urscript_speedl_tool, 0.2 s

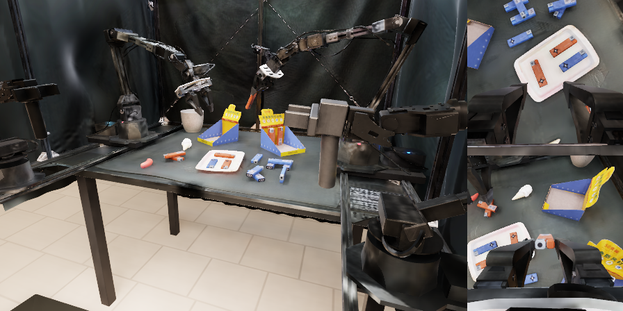R 84 104 1084, -60 71 36, 54 4 84, 24. L -103 165 1020, 48 83 -27, -66 15 -73, 45. Camera 350, 0 32 95, 100 0 0

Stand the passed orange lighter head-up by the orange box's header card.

speedl(in_tool([-0.071, 0.096, 0.020, -0.20, -0.24, 0.27]), a=5) # right
rq_move(253) # right
speedl(in_tool([-0.070, 0.090, 0.044, -0.23, -0.40, 0.55]), a=5) # left
rq_move(63) # left
